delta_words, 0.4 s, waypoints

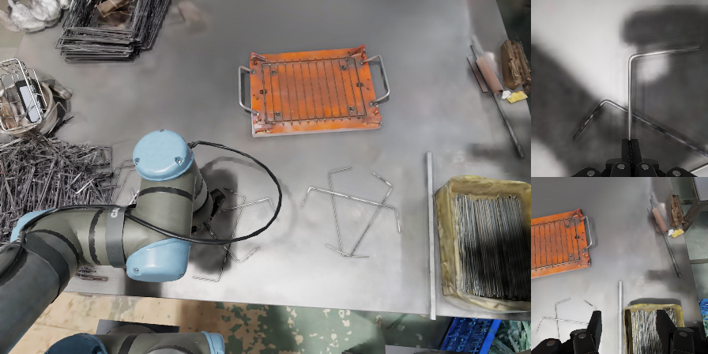R 357 355 269, 4 89 45, 99 2 -12, 55. L -153 730 217, 0 100 0, 72 1 69, 3. Camera 750, -3 91 41, 100 3 0

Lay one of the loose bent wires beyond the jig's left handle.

R left 68 down 90 away 28 tipnear 8 cw 30 tipleft 13 close 33 L right 2 up 86 away 30 ccw 12 close 2
